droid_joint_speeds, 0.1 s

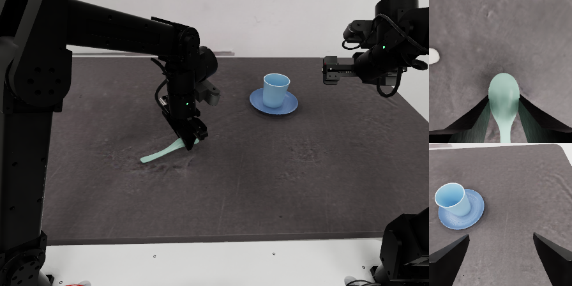R joints -3 80 61 -26 -1 -1, 396 -322 161, 70 -3 -71, -4 -100 0, 87. L joints -38 118 94 -66 0 23, 315 65 43, 0 -1 -100, -86 -51 0, 35. Camera -157 16 470, 73 -4 -68, -3 -100 2

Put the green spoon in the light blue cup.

[0.00, 0.00, 0.00, 0.00, 0.00, 0.00, 0.00, -0.06, -0.37, -0.03, 0.85, 0.11, -0.24, 0.82]
